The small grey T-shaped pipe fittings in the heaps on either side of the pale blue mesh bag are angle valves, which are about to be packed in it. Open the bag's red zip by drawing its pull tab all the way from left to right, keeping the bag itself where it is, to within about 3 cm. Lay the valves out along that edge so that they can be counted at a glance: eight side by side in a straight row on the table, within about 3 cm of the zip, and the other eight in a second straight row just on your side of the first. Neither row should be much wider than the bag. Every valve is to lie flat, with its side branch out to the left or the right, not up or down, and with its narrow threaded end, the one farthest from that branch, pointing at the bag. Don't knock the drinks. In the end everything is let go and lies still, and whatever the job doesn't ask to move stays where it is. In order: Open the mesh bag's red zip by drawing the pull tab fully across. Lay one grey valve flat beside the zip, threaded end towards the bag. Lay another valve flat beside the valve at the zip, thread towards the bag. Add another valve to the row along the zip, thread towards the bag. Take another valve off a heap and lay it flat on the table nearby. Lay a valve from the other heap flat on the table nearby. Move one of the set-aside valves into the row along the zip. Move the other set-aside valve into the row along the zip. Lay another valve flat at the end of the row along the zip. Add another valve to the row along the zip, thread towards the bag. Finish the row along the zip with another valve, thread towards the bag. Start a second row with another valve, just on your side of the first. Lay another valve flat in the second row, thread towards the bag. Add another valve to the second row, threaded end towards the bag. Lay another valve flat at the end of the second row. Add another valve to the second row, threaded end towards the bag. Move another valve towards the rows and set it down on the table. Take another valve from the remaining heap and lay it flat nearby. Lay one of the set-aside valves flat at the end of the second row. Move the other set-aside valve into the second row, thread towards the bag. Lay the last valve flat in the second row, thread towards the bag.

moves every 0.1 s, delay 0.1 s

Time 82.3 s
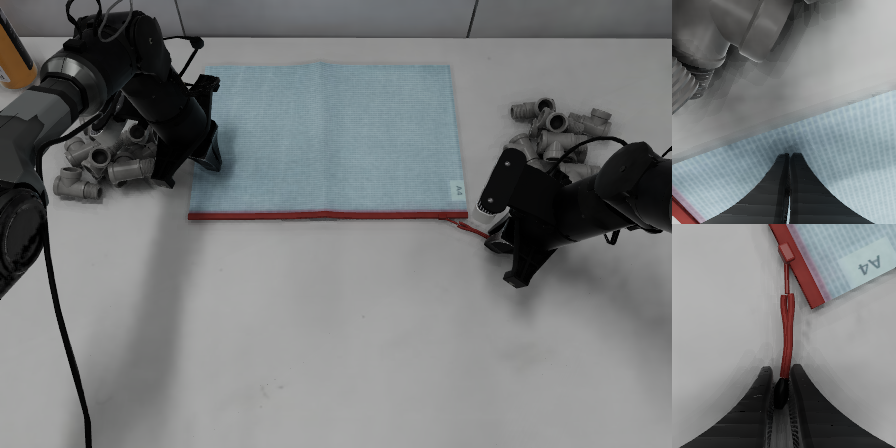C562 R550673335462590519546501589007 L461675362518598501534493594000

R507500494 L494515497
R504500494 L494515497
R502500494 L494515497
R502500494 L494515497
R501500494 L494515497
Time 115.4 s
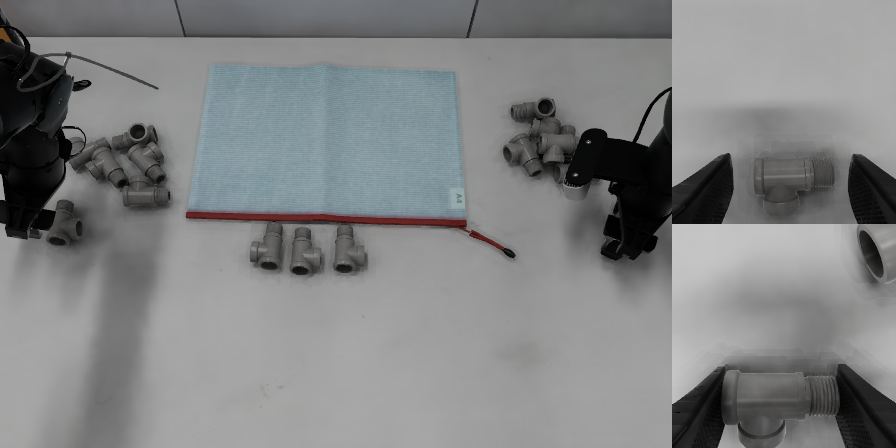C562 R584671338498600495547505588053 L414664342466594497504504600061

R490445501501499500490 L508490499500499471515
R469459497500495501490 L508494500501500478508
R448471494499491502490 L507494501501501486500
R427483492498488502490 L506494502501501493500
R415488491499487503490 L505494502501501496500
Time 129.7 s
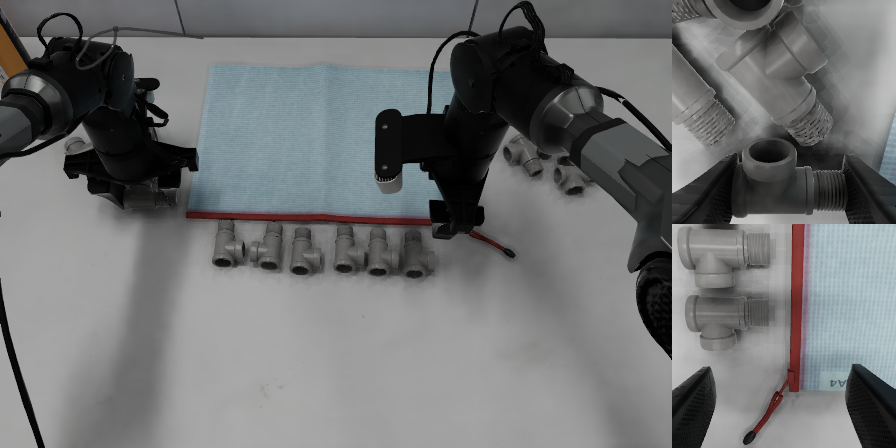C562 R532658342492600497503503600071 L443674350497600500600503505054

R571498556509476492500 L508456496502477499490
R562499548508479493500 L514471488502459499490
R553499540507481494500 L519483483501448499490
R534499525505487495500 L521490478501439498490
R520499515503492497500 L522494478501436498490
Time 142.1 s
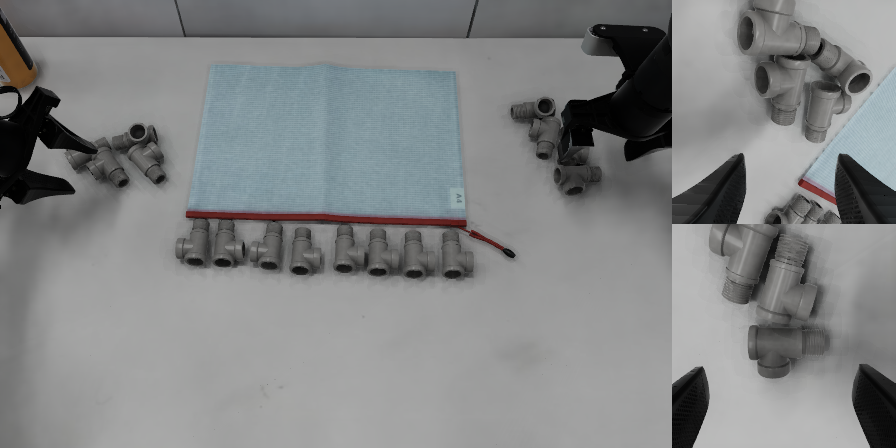C562 R577658357487599509599513503075 L427659352546584528558448563040

L505501507492499516493
L509500511489500524500
L511500513487499528500
L509504512486498528500
L506513507488498521500
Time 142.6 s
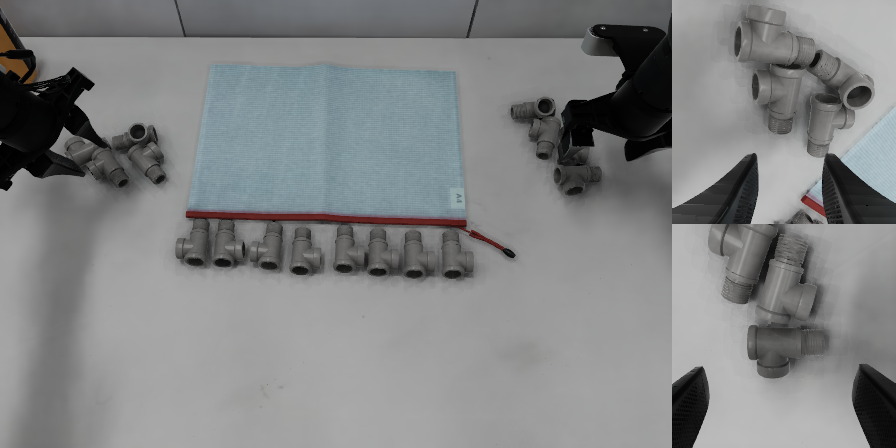C562 R577658357487599509599513503075 L431658356519597517568474569034

L503520504491499515500
L502532503495500508500
L503539505497500504500
L504539506
L504537505
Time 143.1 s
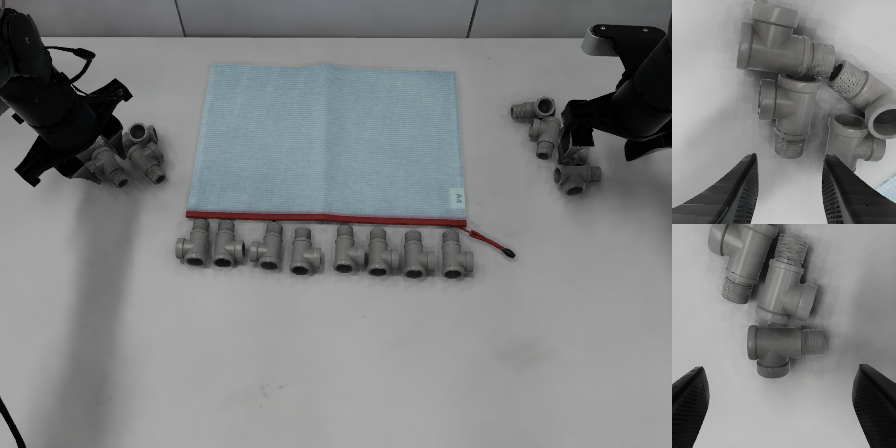C562 R577658357487599509599513503075 L432668357508599509569488572034

L503527504
L503518503
L503511502
L503508501
L502507500
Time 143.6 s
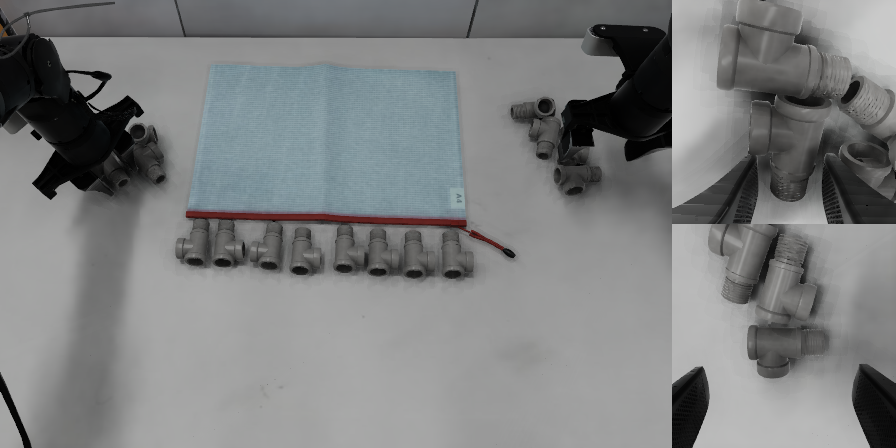C562 R577658357487599509599513503075 L432675358507599509568488572034

L502507500
L502507500500502501466
L502506500500502501466
L502507500500502501479
L502507500500501501479
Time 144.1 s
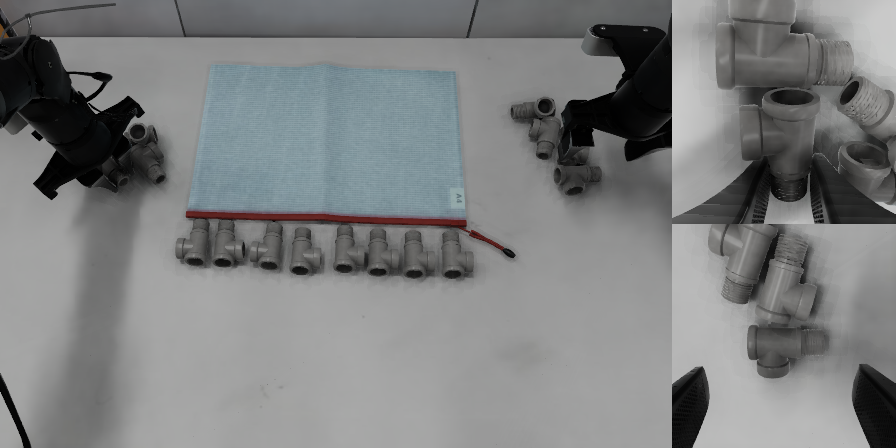C562 R577658357487599509599513503075 L432675358507599510568488572021

L501500499500501501479
L501493498
L500477497499502501490
L500462496499503501490
L505457493501513503490
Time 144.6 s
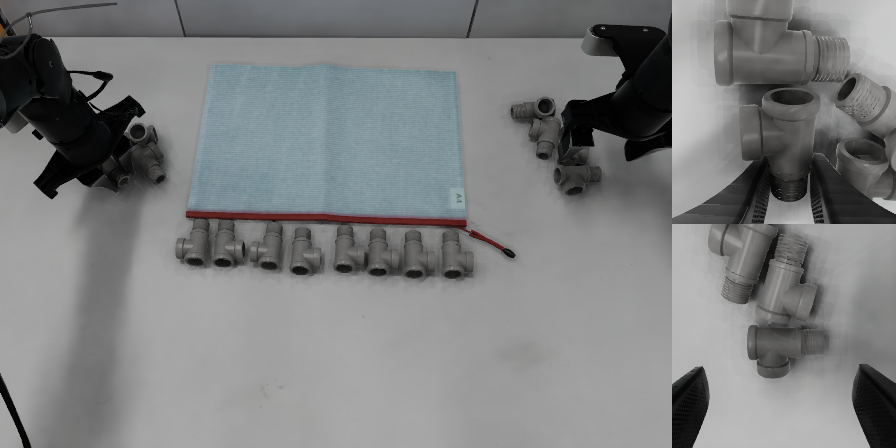C562 R577658357487599509599513503075 L433674357507599509569489571021

L510459493504523505490
L519472489506540507490
L526484484506552509490
L530492480505560511490
L532494481506563512490
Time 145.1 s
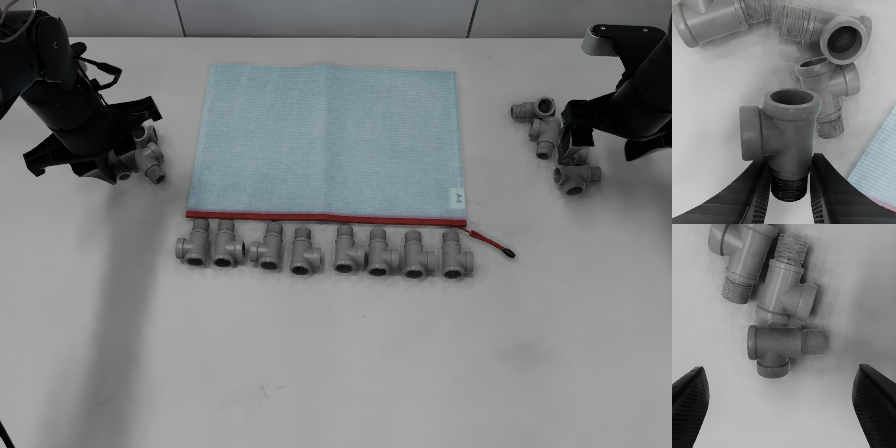C562 R577658357487599509599513503075 L439663352504599510594492534021

L531493483506564512490
L531492484506564511490
L531492485505564511490
L531493484505564511490
L532493484504564511490
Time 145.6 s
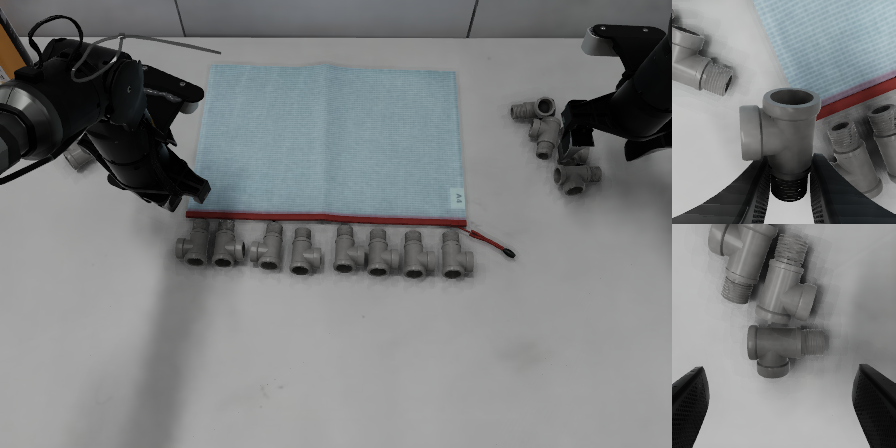C562 R577658357487599509599513503075 L452663342501599512585506448021

L532493484503564512490
L532493484501564512490
L531493483501564512490
L530493481499564512490
L530493480498563513490
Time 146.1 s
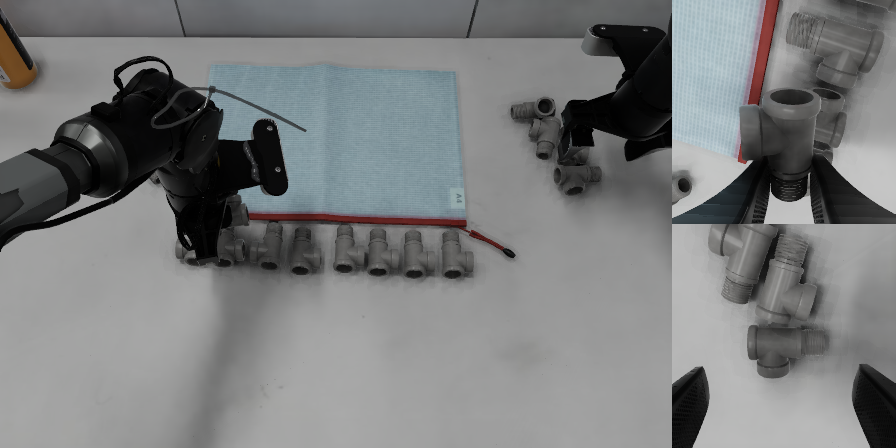C562 R577658357487599509599513503075 L466663334498599514509514401021

L530493480497563513490
L530494480496563514490
L531494482495563514490
L531495482495563514490
L528496483494559513490
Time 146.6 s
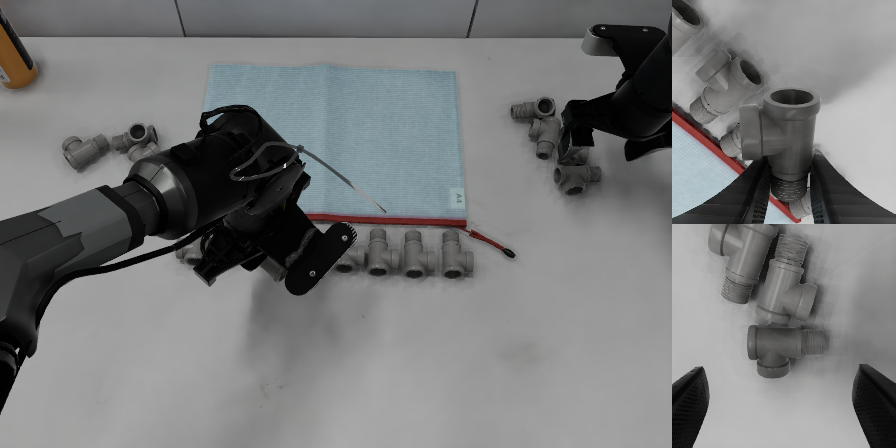C562 R577658357487599509599513503075 L479662325493599512427504432021

L526496484494555513490
L518496489495540510490
L512496493497527508490
L505496497498513505490
L501497500499506503490
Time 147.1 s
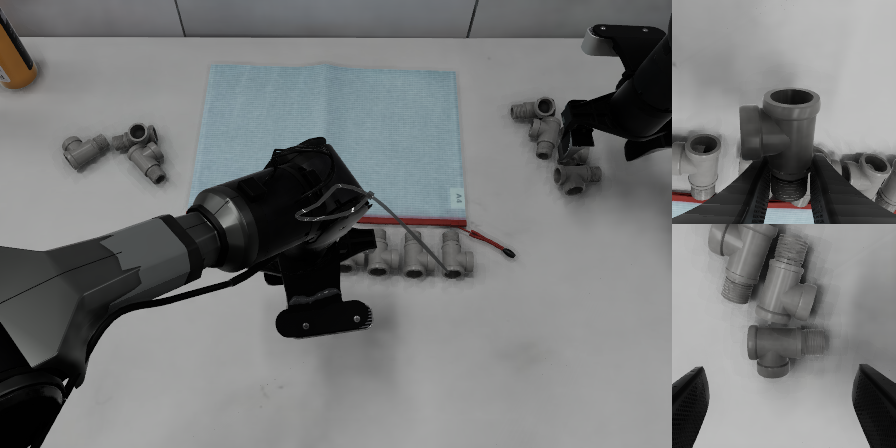C562 R577658357487599509599513503075 L488661319488599511401489488021

L499497501500503502490
L499497501
L499496501
L499497501
L499497501
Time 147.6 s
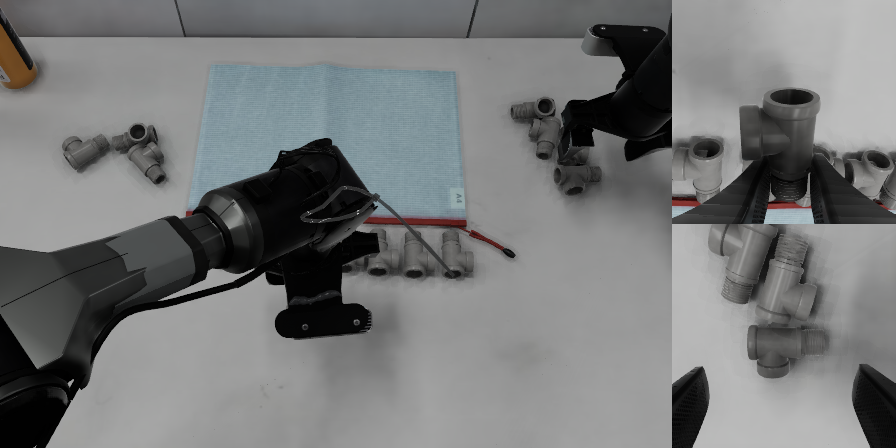C562 R577658357487599509599513503075 L488661319487599511401488489021

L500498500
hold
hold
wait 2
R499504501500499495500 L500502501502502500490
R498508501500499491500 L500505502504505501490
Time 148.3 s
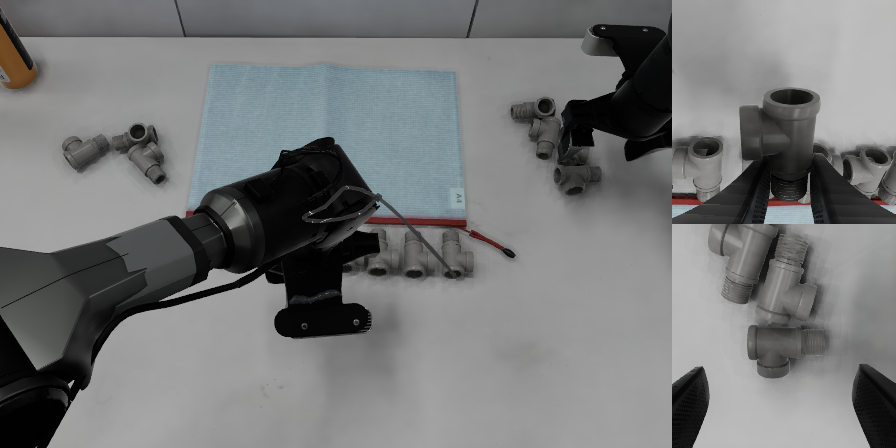C562 R577658357487599509599512504075 L488661319486598512401487490021

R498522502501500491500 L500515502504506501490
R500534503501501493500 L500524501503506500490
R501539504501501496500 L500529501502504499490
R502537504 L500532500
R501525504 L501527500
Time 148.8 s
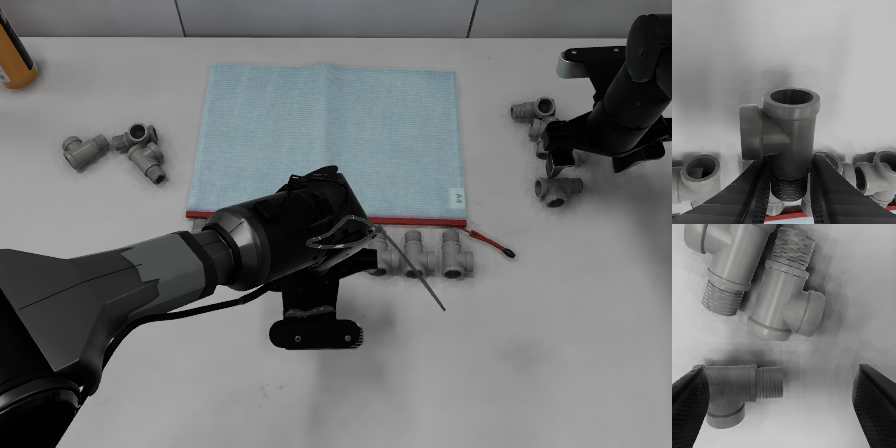C562 R576667357497600508600503506075 L488667320486598516401486498021

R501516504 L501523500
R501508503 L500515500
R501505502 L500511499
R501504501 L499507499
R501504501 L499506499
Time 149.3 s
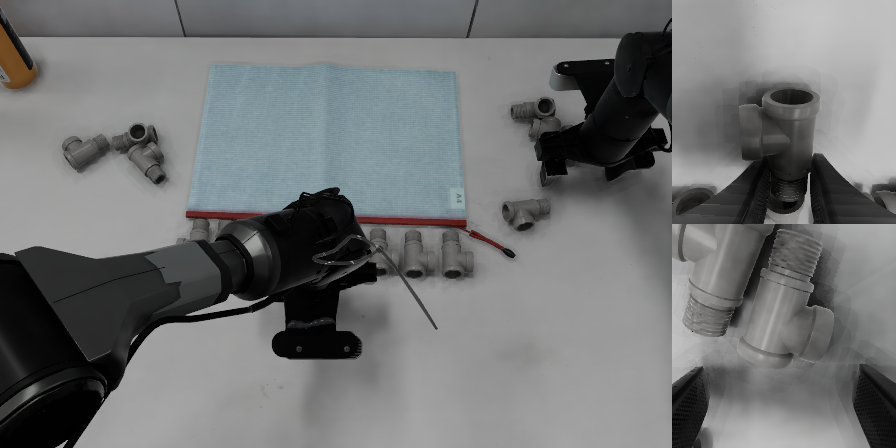C562 R576672358497600508600502506075 L488674320486598517401486498021

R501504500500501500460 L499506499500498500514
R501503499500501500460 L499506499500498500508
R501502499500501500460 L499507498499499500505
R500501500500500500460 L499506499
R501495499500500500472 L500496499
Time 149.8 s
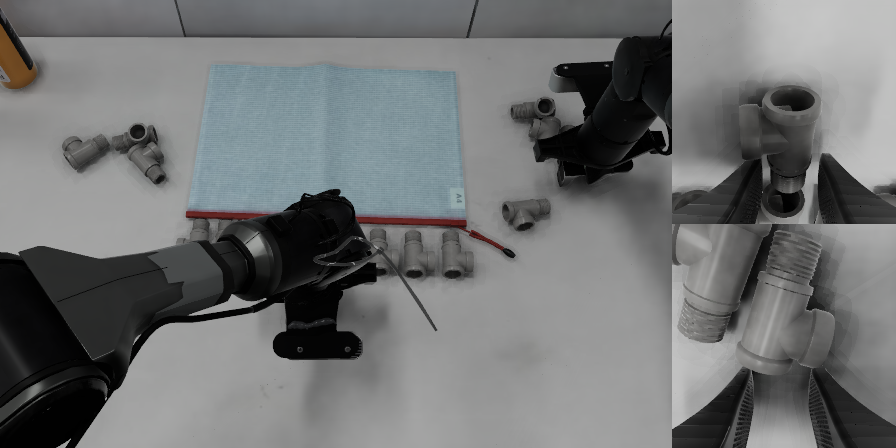C562 R576673358497600509600502505019 L488674320486598517401486498029

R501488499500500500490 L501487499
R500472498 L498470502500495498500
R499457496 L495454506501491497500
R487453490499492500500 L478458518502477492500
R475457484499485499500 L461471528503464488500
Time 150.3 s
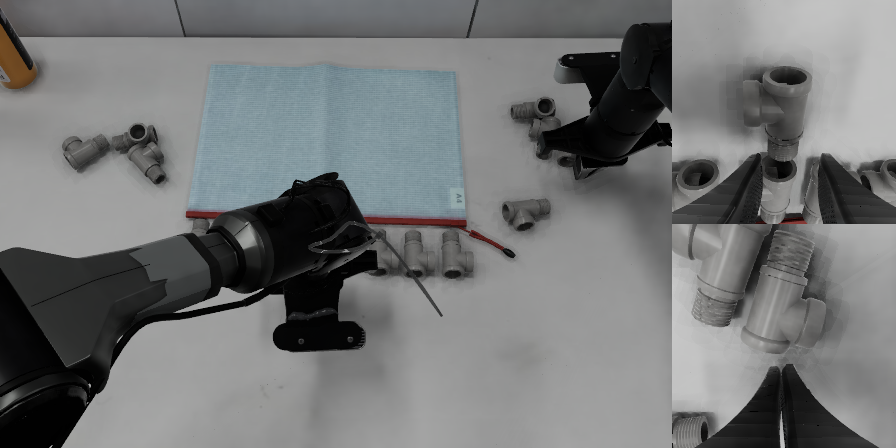C562 R576665357497600509600502505000 L487665322488598517401489490029

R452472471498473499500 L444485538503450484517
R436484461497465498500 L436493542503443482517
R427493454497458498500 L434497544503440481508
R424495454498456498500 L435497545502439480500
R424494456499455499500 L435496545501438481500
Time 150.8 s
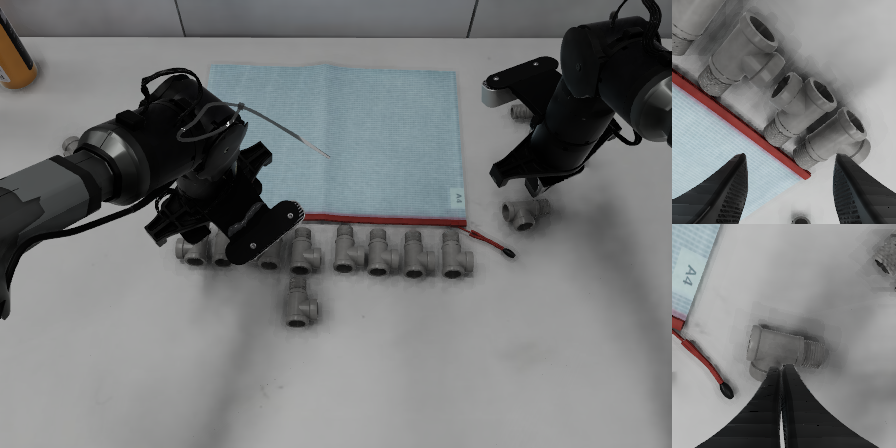C562 R551659342497600502586502550000 L461662339497599514437508423045

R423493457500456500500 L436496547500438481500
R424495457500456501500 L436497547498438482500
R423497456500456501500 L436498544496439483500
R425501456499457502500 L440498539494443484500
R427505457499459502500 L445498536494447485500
